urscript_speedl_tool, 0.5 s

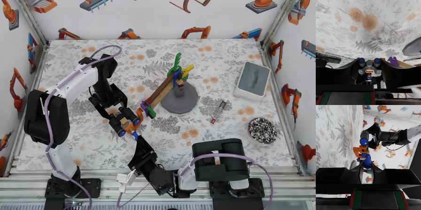R -60 825 324, -62 5 78, -12 -99 -2, 23. L -159 853 453, 12 99 -7, 77 -5 63, 65. Camera 948, 1 87 50, 100 -1 0

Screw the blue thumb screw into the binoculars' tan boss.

speedl(in_tool([-0.002, 0.000, -0.001, 0.00, -0.01, 0.01]), a=5) # right
rq_move(255) # right
speedl(in_tool([-0.006, -0.003, 0.006, 0.00, 0.00, 0.00]), a=5) # left
rq_move(185) # left
